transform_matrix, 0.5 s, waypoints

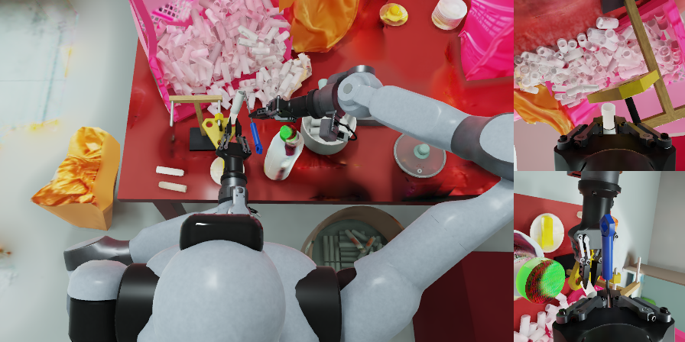R 474 -31 259, 13 81 -57, -9 58 81, 4. L 504 20 182, 100 4 -8, -1 95 32, 16. Camera -39 -33 1208, 36 -1 -93, 0 -100 1
right matrix: -0.987 -0.092 0.133 0.474 0.055 0.584 0.810 -0.031 -0.152 0.807 -0.571 0.259; gripper: 0.004
left matrix: -0.084 -0.010 0.996 0.504 0.314 0.949 0.036 0.020 -0.946 0.316 -0.077 0.182; gripper: 0.016

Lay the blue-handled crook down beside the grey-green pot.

right matrix: -0.987 -0.091 0.134 0.467 0.056 0.585 0.809 -0.029 -0.152 0.806 -0.572 0.262; gripper: 0.000
left matrix: -0.085 0.000 0.996 0.504 0.308 0.951 0.027 0.021 -0.947 0.309 -0.081 0.182; gripper: 0.000
